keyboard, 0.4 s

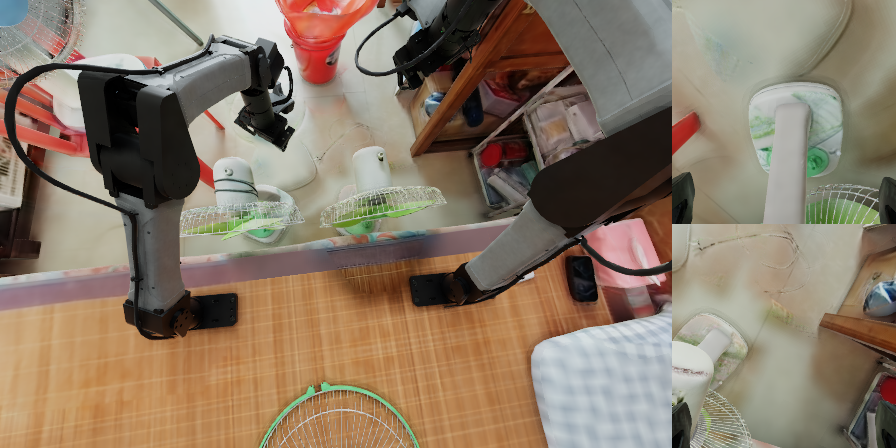R 187 366 393, 0 95 31, 80 -18 57, 92. L -159 582 366, -6 100 0, 87 6 -48, 92. Camera 901, 5 98 21, 100 -5 0

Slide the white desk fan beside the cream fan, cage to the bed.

esc
